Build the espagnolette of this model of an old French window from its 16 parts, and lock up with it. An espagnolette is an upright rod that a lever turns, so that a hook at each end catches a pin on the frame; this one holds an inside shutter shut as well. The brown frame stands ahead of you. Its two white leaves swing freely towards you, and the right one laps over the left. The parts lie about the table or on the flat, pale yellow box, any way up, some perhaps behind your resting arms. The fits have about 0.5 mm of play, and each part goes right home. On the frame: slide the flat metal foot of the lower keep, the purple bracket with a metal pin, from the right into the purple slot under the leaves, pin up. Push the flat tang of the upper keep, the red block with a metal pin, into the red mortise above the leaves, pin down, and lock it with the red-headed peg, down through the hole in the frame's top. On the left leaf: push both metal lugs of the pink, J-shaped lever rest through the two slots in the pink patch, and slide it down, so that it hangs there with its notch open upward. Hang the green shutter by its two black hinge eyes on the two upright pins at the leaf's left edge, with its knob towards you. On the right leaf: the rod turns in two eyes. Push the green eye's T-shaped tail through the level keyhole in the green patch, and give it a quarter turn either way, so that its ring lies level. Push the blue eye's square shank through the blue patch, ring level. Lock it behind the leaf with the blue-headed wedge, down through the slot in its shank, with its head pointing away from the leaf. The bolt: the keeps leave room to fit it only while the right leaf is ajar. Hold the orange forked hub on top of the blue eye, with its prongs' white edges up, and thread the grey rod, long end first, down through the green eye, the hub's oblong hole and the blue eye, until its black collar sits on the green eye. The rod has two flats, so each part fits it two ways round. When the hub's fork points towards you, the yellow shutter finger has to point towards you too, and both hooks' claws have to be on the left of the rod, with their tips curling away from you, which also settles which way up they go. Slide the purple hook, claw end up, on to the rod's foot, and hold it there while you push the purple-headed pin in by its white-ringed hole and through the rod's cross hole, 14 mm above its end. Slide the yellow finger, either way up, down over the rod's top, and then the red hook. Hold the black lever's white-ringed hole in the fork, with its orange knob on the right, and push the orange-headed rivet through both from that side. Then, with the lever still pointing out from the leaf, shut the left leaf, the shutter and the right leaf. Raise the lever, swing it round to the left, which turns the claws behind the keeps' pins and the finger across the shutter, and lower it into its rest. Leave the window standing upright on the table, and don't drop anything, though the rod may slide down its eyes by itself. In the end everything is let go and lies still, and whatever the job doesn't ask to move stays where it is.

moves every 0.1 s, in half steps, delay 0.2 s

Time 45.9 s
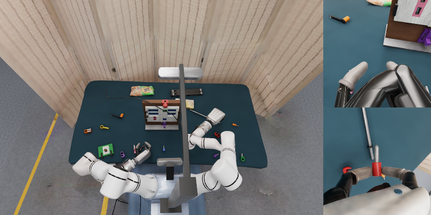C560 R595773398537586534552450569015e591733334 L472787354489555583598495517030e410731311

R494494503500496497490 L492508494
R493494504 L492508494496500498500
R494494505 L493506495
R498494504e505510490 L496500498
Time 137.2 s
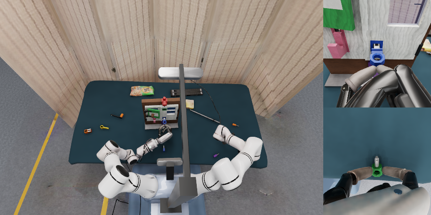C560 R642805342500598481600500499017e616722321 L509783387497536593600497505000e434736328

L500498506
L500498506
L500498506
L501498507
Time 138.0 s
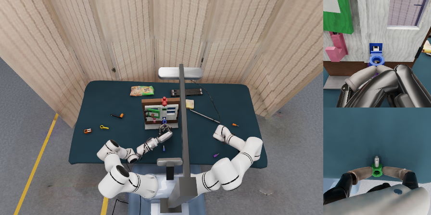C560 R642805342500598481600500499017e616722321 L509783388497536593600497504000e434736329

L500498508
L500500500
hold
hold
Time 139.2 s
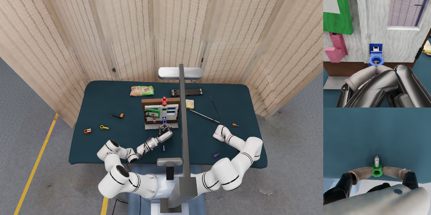C560 R642805342500598481600500499017e616722321 L509783388497536593600497504000e434736329

L500498506
L501498507
L501500507
L500502506
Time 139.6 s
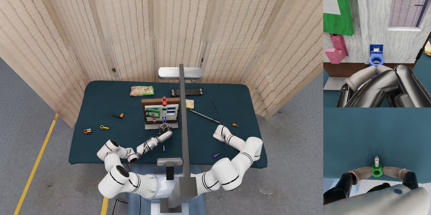C560 R642805342500598481600500499017e616722321 L509782389497536593600497504000e434736329

L497500506
L500500500
hold
hold
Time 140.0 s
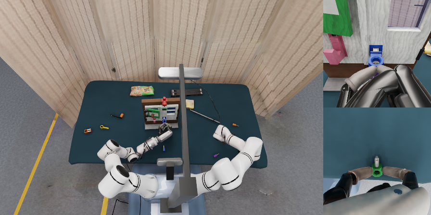C560 R642805342500598481600500499017e616722321 L509782389497536593600497504000e434736329

hold
L497500500
L493500501
L496500504
L500498503
L501498504
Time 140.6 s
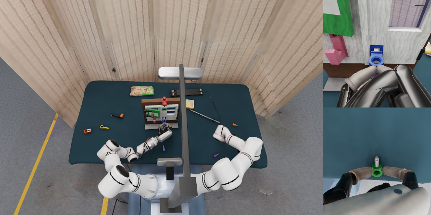C560 R642805342500598481600500499017e616722321 L509782389497536593600497504000e434735329

L503500506
L501502507
L497502506
L494500505
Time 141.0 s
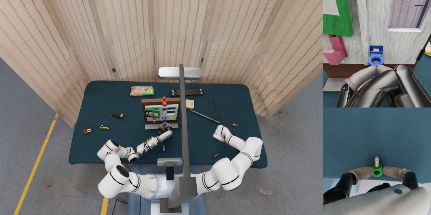C560 R642805342500598481600500499017e616722321 L509783390497536593600497504000e434735329

L494498505
L495496507
L498496507
L501498507
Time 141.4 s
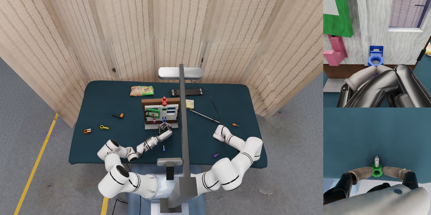C560 R642805342500598481600500499017e616722321 L509783390497536593600497504000e435736330

L504500507
L500502506
L498502504
L496500504
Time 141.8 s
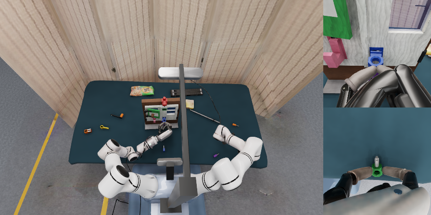C560 R642805342500598481600500499017e616722321 L509783391497536593600497505000e435735330

L496498504
L497498506
L498498507
L498498507
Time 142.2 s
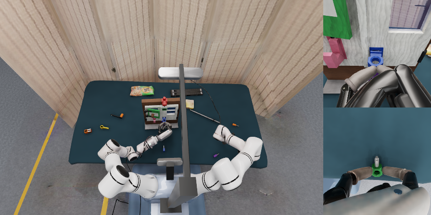C560 R642805342500598481600500499018e616722321 L509783391497536593600497504000e435735330

L497498508
L498500507
L497498506
L500500500
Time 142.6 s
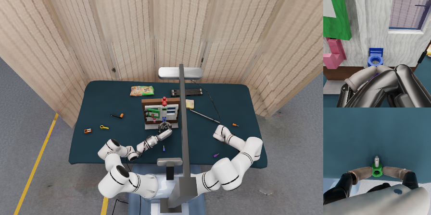C560 R642805342500598481600500499018e616722321 L509783392497536593600497504000e435735330

hold
hold
hold
hold
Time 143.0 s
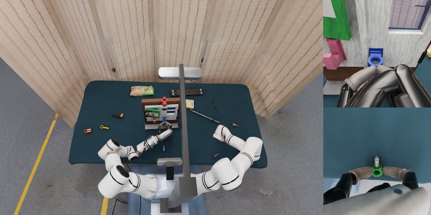C560 R642805342500598481600500499018e616722321 L509783392497536593600497504000e435735330

L499500487
L501500475
L489482470502496496500
L474464472503492492500
L455444487505486485500
L442432499507480480500
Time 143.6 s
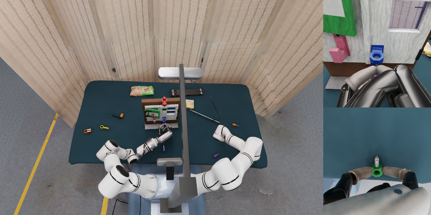C560 R642805342500598481600500499018e616722321 L508780387496535594600495506000e432736328

L440432511508480482500
L444440519506482483500
L469466525503488492500
L492488527
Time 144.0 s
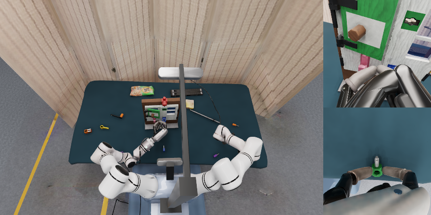C560 R642805342500598481600500499018e616722321 L497768387488532594597483518000e426734325

L503498521
L505498517501494501500
L505498514501490501500
L507500510500492497500
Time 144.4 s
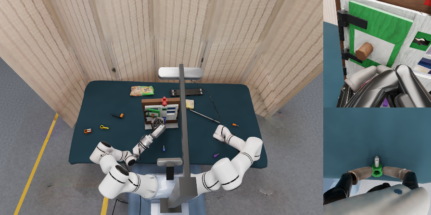C560 R642805342500598481600500499018e616722321 L495765392484531594595481523000e425733326

L505498509500488497500
L505498512500484500500
L504502510499490499500
L502502509
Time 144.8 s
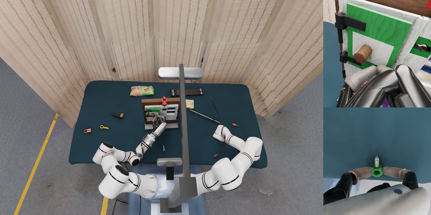C560 R642805342500598481600500499018e616722321 L495764394476530592593481531000e428736325

L500500506
hold
hold
hold
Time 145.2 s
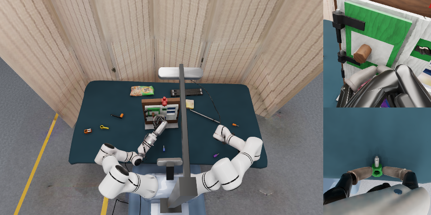C560 R642805342500598481600500499018e616723321 L495765395473531591592480534000e429737325

R500514497
R500524497500500497500
R499526496
R499518499
R500514500
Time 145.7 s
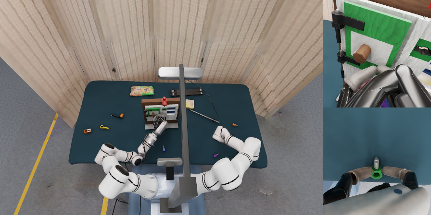C560 R642808341500598481600499499018e615724321 L496765395473531591592480534000e429737325

R500514500
R500514500
R500512500
R500510500500500500495
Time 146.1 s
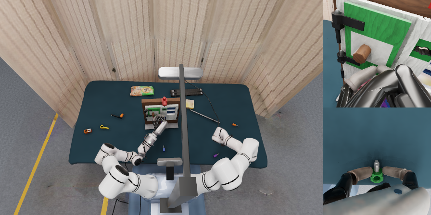C560 R642812341501598481600499499018e614727321 L496765396473531591592480534000e429737325

R499508501500500500495
R500504503500500500494
R500502503500500500495
R501500501500500500487
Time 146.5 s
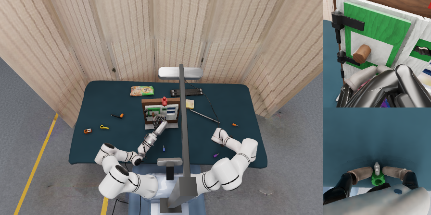C560 R642813340500598481600499499017e613728321 L496765396473531591592480534000e429737325

R499500501500498500488
R499500501500500500495
R500500500500500500495
R500500500500500500495
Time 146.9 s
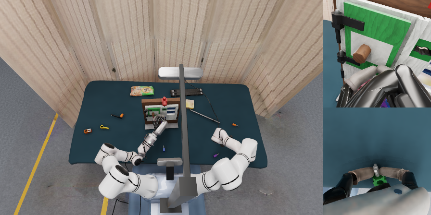C560 R642814341500598481600499499008e613727321 L496765395473531591592480534000e429737325

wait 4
R493470501503504503495 L501500486
R484442501503510506495 L503500473
R496450498501510501495 L501500477
R479470498504518507495 L502504482496500498500
R457478501508530515495 L505504479493500495500
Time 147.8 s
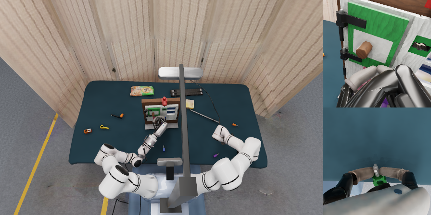C560 R641807341498598482600502495008e615724321 L496765393474530592592481533000e429738324

R449474503508534517495 L511508482486500491537
R449474503506534516495 L518512487481500491537
R450474502506534516495e501472518 L525508488474502486522
R448476502506534516495e503466516 L529506490470502482506
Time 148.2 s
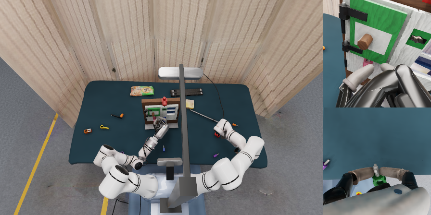C560 R632802341485598488596512476008e616721323 L498765389476537589592479534020e428738323

R449474503505534517495 L530500492468502480500
R449474503505534517495 L530498492467502481500
R450472502506536516495 L529494493467504481500
R448474502506534516495e510468502 L529494493468504480500
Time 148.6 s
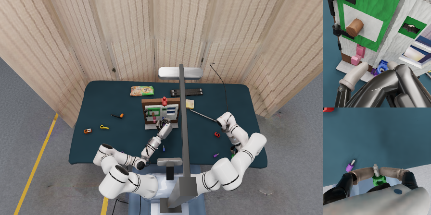C560 R622797341472596498585524454008e616716325 L504766386483558579589475537031e427736324

R449474500505534517495e511464503 L529492493468504480500
R447472505503534519495 L529492493468504480500
R449474506503534519495 L527490491470504482500
R449474503505534517495 L527490491468504483500
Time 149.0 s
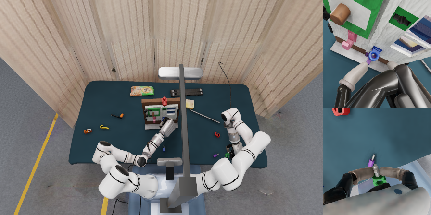C560 R611792341462592510568535436008e618711325 L510765385495577564587472541031e426733326

R450474502502536517495e515470492 L527488489467504481500
R449472503501534518495e513464494 L526488490468504480500
R450472510502534517495 L525488488468506480500
R449474509502534517495 L525488488468506480500
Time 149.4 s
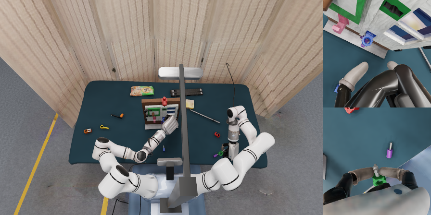C560 R601787342456587523545544422008e620709324 L516763383508589544584470546031e425728330

R450474508501534518495 L523486487471506480500
R449472509501534518495e516480482 L525486486471506480500
R450472510501534518495e516476482 L522486485470506482500
R451472509499534520495 L522486485470506482500
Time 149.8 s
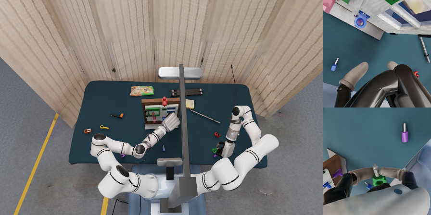C560 R589781344453580537515548414008e623706321 L521761380525595520581468550031e423721332

R451472509496534520495 L522484485470506482500
R450472513498534518495 L522484485470506482500
R448472515496532520495 L520484487471506480500
R450472513498532521495 L521486484470506479500
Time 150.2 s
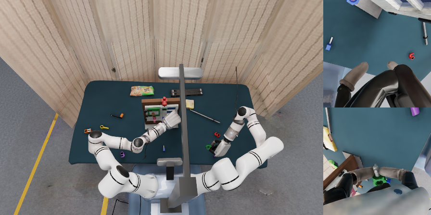C560 R580776346453576546491547412008e625705317 L525759377537593500579469553032e421716334

R451470515496534520495e513504472 L518486484468504480500
R451470515495534521495 L516486485470504482500
R453470516495532521495 L519484485470504482500
R453472516493532522495 L519484483468506480500
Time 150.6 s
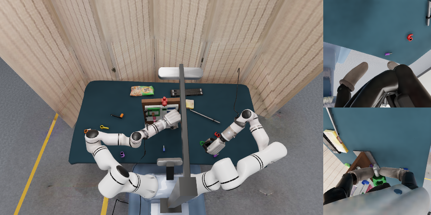C560 R569769349456571555461540417008e628707311 L530755373551583476576470558032e418713333

R452470519493532522495 L519482483471506480500
R452470519492532521495 L519482483471504480500
R473480511497518514495 L512490489481502488500
R477484510498516513495 L510492491483502491500
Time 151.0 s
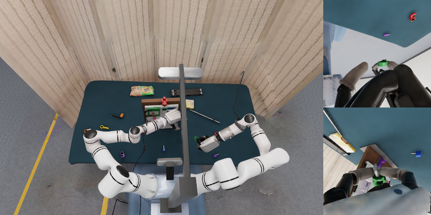C560 R559764352459568561438528427008e629710306 L534752369560567457574473562032e418712333

R474482513495520513495 L513490488481502488500
R471480513495520513495 L513488488481504488500
R485488508498512507495 L509492492488502492500
R490490507498508507495 L507494496492500494500
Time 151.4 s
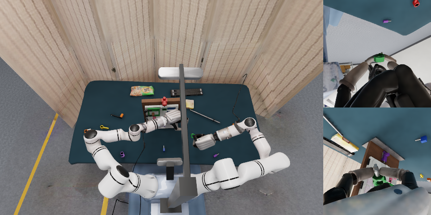C560 R554761354461567564429522433008e629712302 L536751368564558450573475564032e418712333

R487490506497510508495 L510494493492502494500
R485490508497510508495 L507494493492502494500
R488492505497508506495 L506494495493500495500
R490492507497508506495 L506494495493500495500
